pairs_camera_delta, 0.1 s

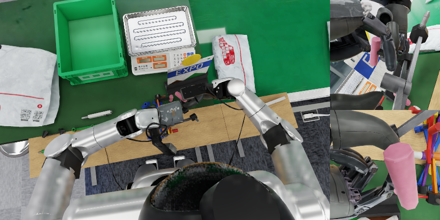R 75 -24 843, -45 85 28, -46 -49 74, 7, tips 61 146 93, 65 135 129, 26 100 80, 23 99 84, 8 124 87. L 24 42 805, 5 0 100, -96 26 5, 26, tips 40 -133 112, 23 -137 146, -11 -109 87, -17 -111 85, -26 -133 88. Camera 1008, 0 -22 -98

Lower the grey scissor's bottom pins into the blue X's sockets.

R: position x=+0 y=+0 z=+0 rotation rx=+0.0 ry=+0.0 rz=-0.1 grip=-7 thumb thumb_x=+0 thumb_y=+0 thumb_z=+0 index index_x=+0 index_y=+0 index_z=+0 ring ring_x=+0 ring_y=+0 ring_z=+0 | L: position x=+1 y=+1 z=+7 rotation rx=+0.1 ry=+0.2 rz=-0.3 grip=+4 thumb thumb_x=+0 thumb_y=+0 thumb_z=+0 index index_x=+0 index_y=+0 index_z=+0 middle middle_x=+0 middle_y=+0 middle_z=+0
